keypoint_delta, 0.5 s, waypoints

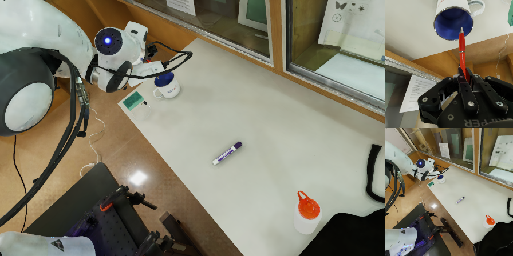R -369 493 739, -15 70 70, -97 2 -23, 11. Camera 700, -28 78 56, 94 33 0

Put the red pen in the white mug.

R505538503488500497510499503
